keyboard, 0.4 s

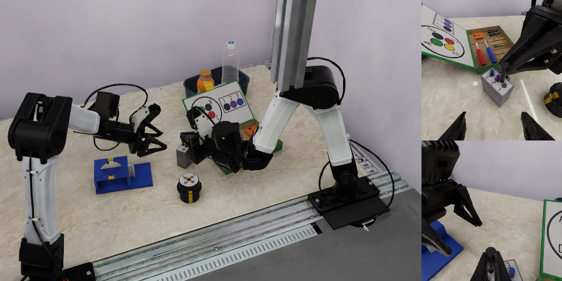R -81 795 965, -74 14 66, 66 -1 75, 10. L -154 809 968, 86 45 24, 27 -1 -96, 60. Camera 909, 0 64 77, 100 1 0

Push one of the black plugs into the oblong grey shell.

R> f3 x10
